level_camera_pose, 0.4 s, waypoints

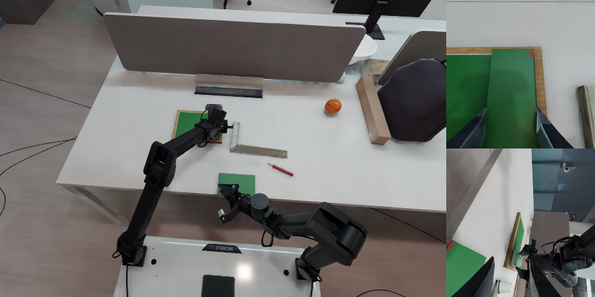R 7 838 341, -76 24 61, -19 -97 15, 39. L -30 898 693, 3 70 71, 100 0 -4, 52. Camera 934, 1 85 53, 100 -1 0
R502710335424524561481403515039 L493724423503570571600500496052

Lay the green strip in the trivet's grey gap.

R502710335425524561481403515040 L492727423503571571600501496036
